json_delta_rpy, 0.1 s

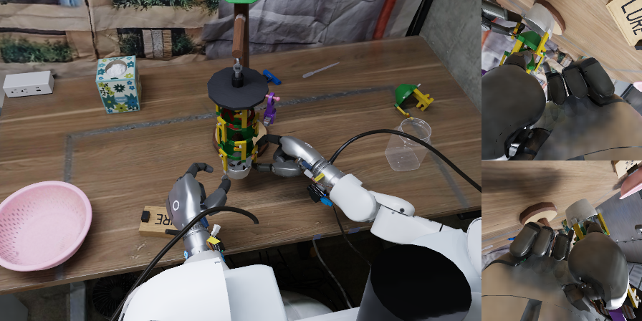R 480 14 135, 23 78 -58, -96 28 0, 28, tips -76 -135 233, -75 -173 234, -35 -137 137, -14 -139 133, 0 -145 126. L 405 116 192, 65 -57 -50, 66 75 0, 27, tips -78 142 215, -79 178 215, -43 145 119, -22 148 118, -5 154 112. Camera -173 166 968, 61 -11 -78, -17 -99 0

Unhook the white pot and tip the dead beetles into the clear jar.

{"right": {"position": {"x": -0.3, "y": 0.9, "z": -0.3}}}
